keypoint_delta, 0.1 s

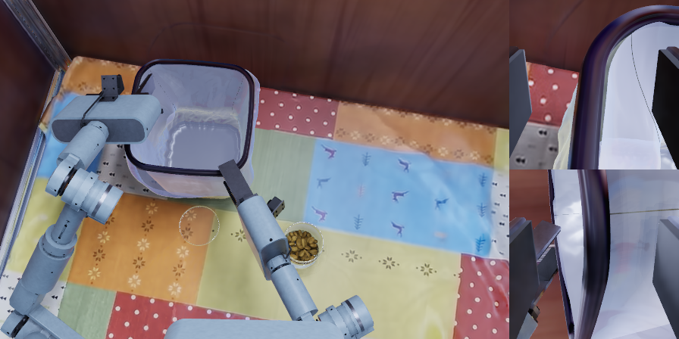R -41 935 262, -43 24 87, 11 97 -22, 47. L -218 929 436, 15 64 76, 98 -17 -6, 52. Camera 1206, 0 96 28, 100 0 0

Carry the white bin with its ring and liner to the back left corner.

R498501503501505499500490503 L500507499496501500505500499
